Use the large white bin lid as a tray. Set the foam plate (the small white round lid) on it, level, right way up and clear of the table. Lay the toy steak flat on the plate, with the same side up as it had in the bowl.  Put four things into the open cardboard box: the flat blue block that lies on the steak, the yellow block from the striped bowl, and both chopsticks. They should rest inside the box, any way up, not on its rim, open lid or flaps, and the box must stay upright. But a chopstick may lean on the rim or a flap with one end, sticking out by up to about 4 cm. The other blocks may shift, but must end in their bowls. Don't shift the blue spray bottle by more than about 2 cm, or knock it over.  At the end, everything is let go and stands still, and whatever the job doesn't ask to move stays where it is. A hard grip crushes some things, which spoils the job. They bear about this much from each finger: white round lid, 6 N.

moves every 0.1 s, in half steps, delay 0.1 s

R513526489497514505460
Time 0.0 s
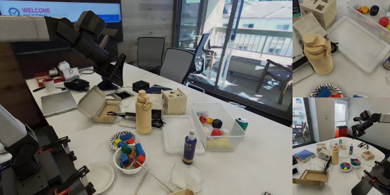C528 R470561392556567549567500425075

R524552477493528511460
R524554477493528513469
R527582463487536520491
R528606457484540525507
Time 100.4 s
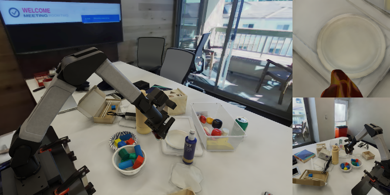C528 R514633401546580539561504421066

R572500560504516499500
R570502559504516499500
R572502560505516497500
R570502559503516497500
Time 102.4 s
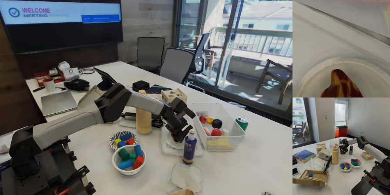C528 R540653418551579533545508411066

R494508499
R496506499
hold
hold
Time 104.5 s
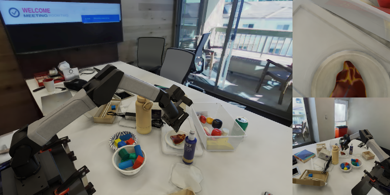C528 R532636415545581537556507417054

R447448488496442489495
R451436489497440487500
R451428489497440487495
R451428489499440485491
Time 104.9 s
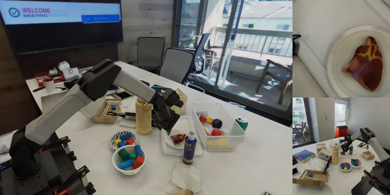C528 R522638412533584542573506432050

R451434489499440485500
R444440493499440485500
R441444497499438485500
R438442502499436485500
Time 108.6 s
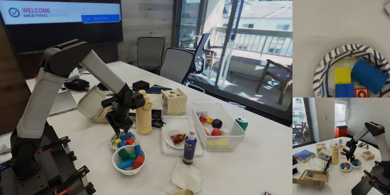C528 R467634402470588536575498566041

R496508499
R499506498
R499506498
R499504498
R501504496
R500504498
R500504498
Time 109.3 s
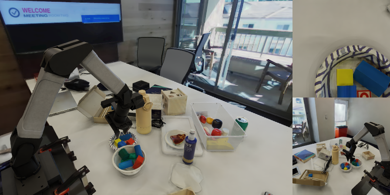C528 R466635402469588536575500566041

hold
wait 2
R491518512
R481534528
R469548536
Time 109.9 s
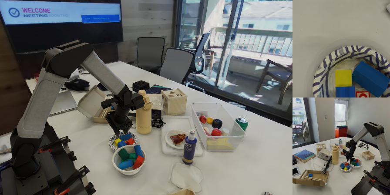C528 R466636403470588536575498566041

R460554532497500505500
R471550520497502505500
R481546512497504503500
R489538504
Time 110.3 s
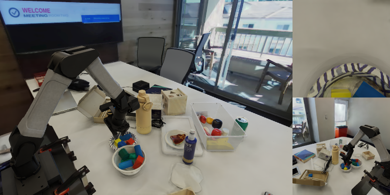C528 R462645410469588536574498567041

R492532500
R493528496
R495526495
R493524494
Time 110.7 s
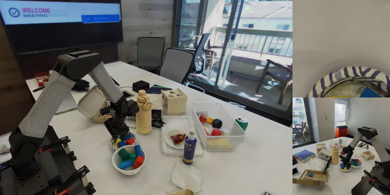C528 R461650410470588536575499566041

R492524492
R493516494
R493508494
R501500502498500500495
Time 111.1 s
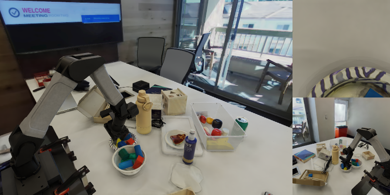C528 R460653410470588536575499566041

R508496508500500500495
R513494513500500498491
R515492514500500498493
R517492514500500498495
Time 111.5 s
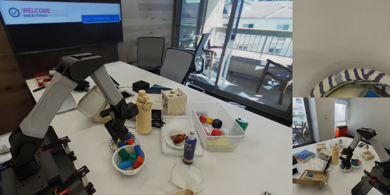C528 R460653410469588536575499566030

R515492514
R512496509500500498495
R509498506500500498495
R506500501500500498495
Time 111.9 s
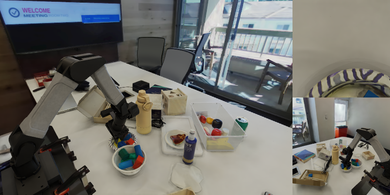C528 R461653410468588535575500566028

R500504498500500498505
R501504496
R499504496
R501504496
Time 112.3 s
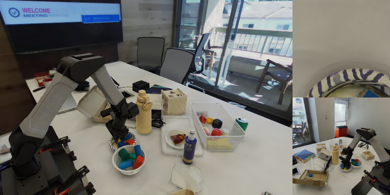C528 R460653410469588535575500566027

R501502496
R501502496
R501502496
R501502496
R501502496
R501502496
R506480512503500495500
R513456525508500492500
R511430525509500490500
R511406525509498490500
R513372542510500490500
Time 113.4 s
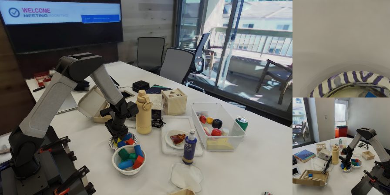C528 R459651411469588536575500566027

R519352560513504489500
R516372582515512487500
R512392599520520486500
R500418597517526490500
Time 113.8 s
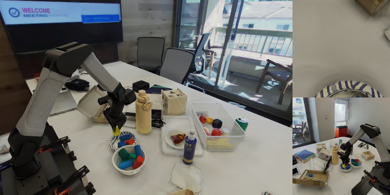C528 R458637417470588538576498565027

R491432592513530495500
R489446590511534496500
R489458590511534498500
R488458588510534500500
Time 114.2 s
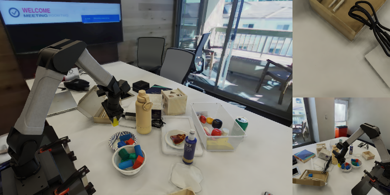C528 R454633431476586545583493556027

R488460586508536500500
R488466588508536500500
R486470587508536500500
R485476585506536499500
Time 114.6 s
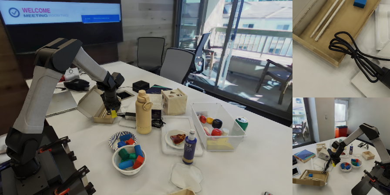C528 R450629442483584552589490545027

R486476585506536499500
R488476588509536498500
R488474588509536496500
R488476588509536496500
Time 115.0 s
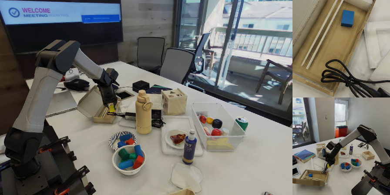C528 R445627455490582556594489532027

R488478589511536496500
R488482586509536498500
R488486579505536497500
R488486579505536497500
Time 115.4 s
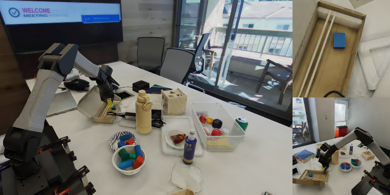C528 R440627470501580560598487516027

R488486579507536496500
R487488581510534494500
R487492581510534494500
R492512570507530496500
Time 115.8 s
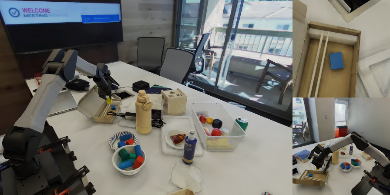C528 R435627483510579561599486502027

R494528560507524496500
R503552531503518497500
R508566508499512498500
R510562500499508498500
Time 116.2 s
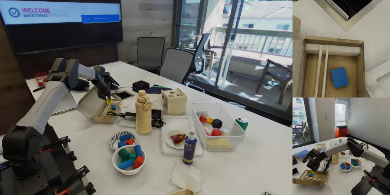C528 R433635490517578561598484492027

R513542515505506497500
R512526527509504496500
R513522525509504496500
R511516523507502497500
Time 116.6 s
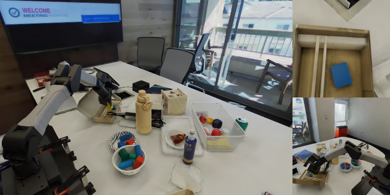C528 R433645490518578560598484490027

R510508519507502497500
R507502514504502499500
R506498508
R505498503
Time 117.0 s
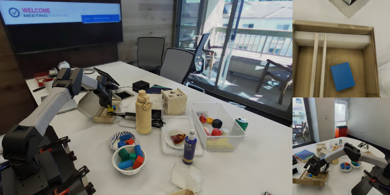C528 R433650491519577561598484490027

R504502501500502500500
R502510490
R501512488494500501500
R500512490
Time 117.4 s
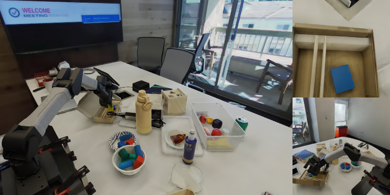C528 R433649492519576562598484490027

R502510490
R501508494
R501508494
R501508494
R503508495
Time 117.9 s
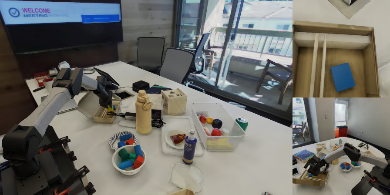C528 R433650491519577561598484490027

R503506497
hold
R503496503
R503492505
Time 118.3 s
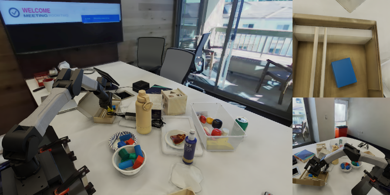C528 R433652490518578560598484490027

R501492504
R501492504
R501492504
R501492504
R501492504
R499494504
R499494504
R501494504
R501494504
R501494504
R499494504
R500496502
R501496502
R501496502
R500496502
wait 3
R500500500500500500514
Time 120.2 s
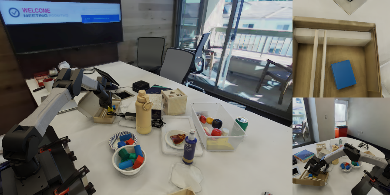C528 R433651491519578560598484490027

R500500500500500500512
R500500500500500500508
hold
hold
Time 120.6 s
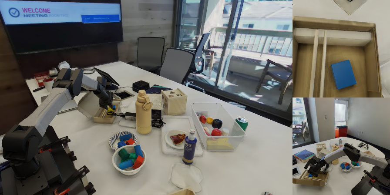C528 R433651491519578560598484490037

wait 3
R503456515508500500500
R505414532515500497500
R501374506511500498500
R498334481508500500500
R499346485511500498500
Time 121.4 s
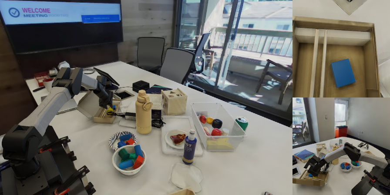C528 R433647489518578559598484490038

R496364474513500499500
R490404444508500500500
R484454410496500501500
R483474404494500501500
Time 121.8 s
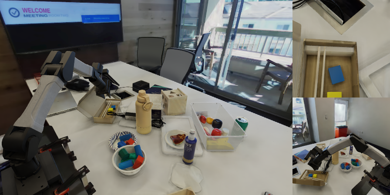C528 R432626485519574564598484489038

R488478436
R490468446
R492460453
R491456451
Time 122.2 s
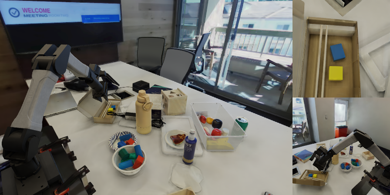C528 R431626473519577561598484490038

R491464457
R493476461502500500500
R492486463
R493490468
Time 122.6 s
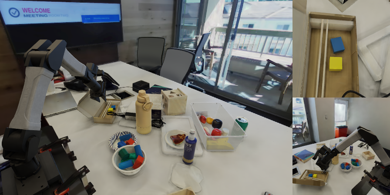C528 R430623467519577561598484490038

R492488472500500500500
R493484476
R493482478502500500500
R493482476
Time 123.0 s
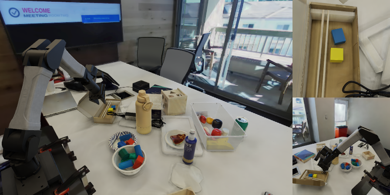C528 R429625464518578560598484490038

R494482480
R495480487
R496480491
R496480491
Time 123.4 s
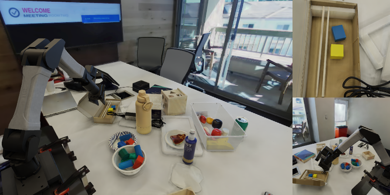C528 R429625462518578559598484490038

R496480491
R496480491
R497482495
R496490499
R497498497
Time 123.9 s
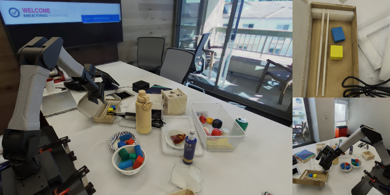C528 R429622461519577561598484490038

R497504497
R497504497
hold
hold
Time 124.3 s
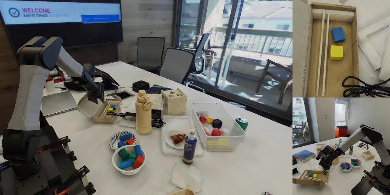C528 R429622461519577561598484490038

hold
hold
hold
hold
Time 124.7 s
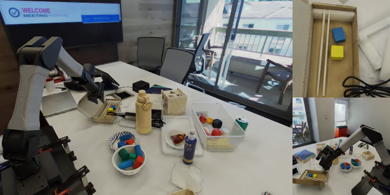C528 R428622461518577561598484490038

hold
hold
hold
hold
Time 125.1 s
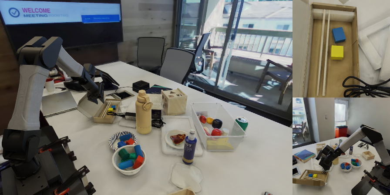C528 R428622461518577561598484490038

hold
hold
hold
hold
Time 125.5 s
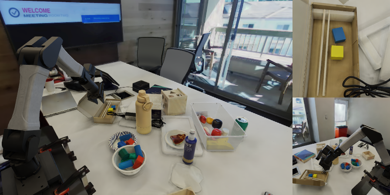C528 R428622461518577561598484490038

done
